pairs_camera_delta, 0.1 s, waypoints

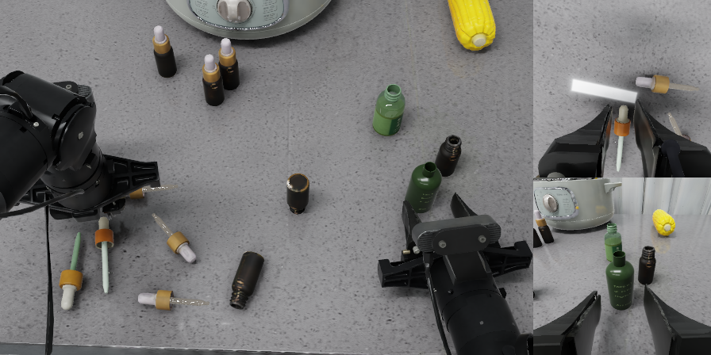R 173 35 733, -12 -68 73, 99 -13 4, 42. L -178 29 740, -5 34 94, 99 -13 10, 21. Camera 690, -2 -51 -86

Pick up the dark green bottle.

R: position x=-3 y=-4 z=+13 rotation rx=-0.1 ry=-0.1 rz=-0.2 grip=+1 | L: position x=+1 y=+4 z=+12 rotation rx=-0.5 ry=+0.1 rz=+0.5 grip=-1
